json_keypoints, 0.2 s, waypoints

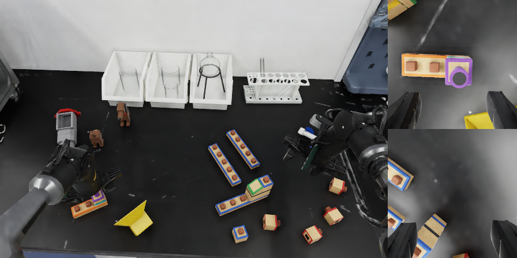R 429 -243 128, 19 18 -96, -39 -89 -25, 60. L 333 306 94, 18 14 -97, 53 -85 -3, 55. Camera -1 24 766, 65 3 -76, 5 -100 0
{"right": {"points": [406.2, -265.4, 244.2, 444.7, -208.1, 138.3, 413.5, -278.8, 118.7]}, "left": {"points": [310.6, 288.9, 211.2, 352.3, 273.9, 93.5, 312.7, 337.9, 95.4]}}

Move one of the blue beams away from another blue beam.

{"right": {"points": [414.8, -258.3, 253.9, 458.0, -202.0, 149.2, 432.5, -275.3, 129.8]}, "left": {"points": [310.5, 286.8, 226.5, 358.4, 270.3, 111.3, 319.4, 334.9, 110.6]}}
